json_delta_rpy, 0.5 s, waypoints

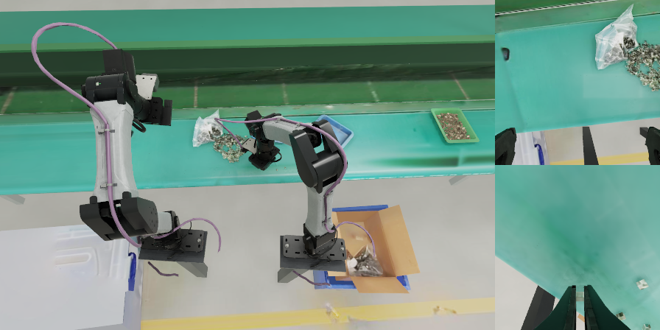R 289 -57 27, -3 -1 -100, 79 -61 -1, 5. L 279 275 307, 48 1 -88, 0 -100 -2, 90. Camera -188 -9 894, 48 1 -87, 5 -100 2

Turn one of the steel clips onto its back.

{"right": {"position": {"x": -7.8, "y": -5.9, "z": 26.5}, "rotation": {"roll": 17.0, "pitch": -12.8, "yaw": -1.8}, "grip": 0.02}, "left": {"position": {"x": 0.0, "y": 0.0, "z": 0.1}}}
